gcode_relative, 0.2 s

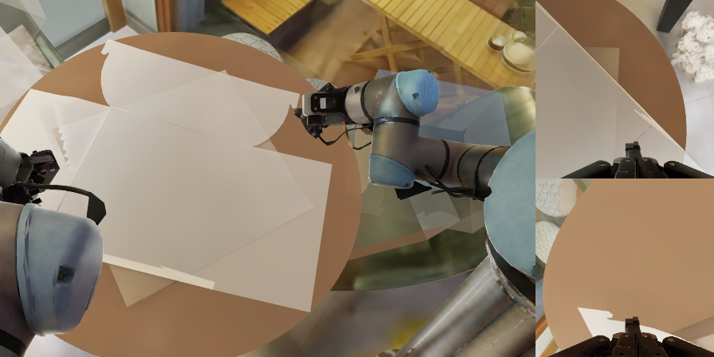R 626 -326 67, 53 25 -81, -71 66 -25, 0. L 490 195 236, 10 -7 -99, -18 98 -8, 0. Camera 217 52 751, 36 -31 -88, -36 -91 18

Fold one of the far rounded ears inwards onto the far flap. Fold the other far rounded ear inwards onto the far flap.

T2 G91 G1 X0.0 Y0.0 Z0.0 A0.0 B0.0 C0.0 S0.0
